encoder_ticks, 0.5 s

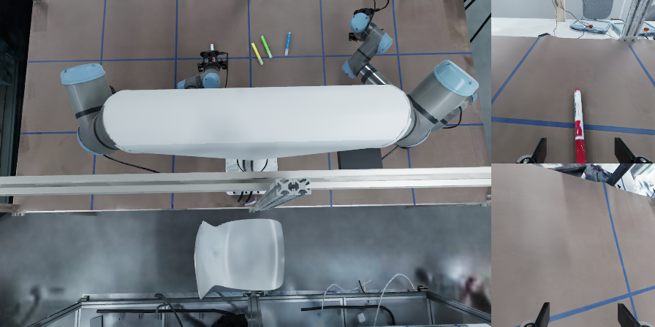R joints 57 -75 88 -80 96 46, 629 -598 107, 25 -42 -87, -15 -91 40, 88. L joints -25 -119 -86 -118 -63 -76, 560 186 51, 70 5 -71, 8 -100 0, 87. Camera -269 26 1637, 18 0 -98, -3 -100 -1
2695,1200,3050,1134,3142,2571,88,1767,689,1065,705,1333,1186,87

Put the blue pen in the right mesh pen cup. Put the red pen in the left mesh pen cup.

2514,1316,2998,1240,2937,2789,88,1767,689,1065,705,1333,1186,87
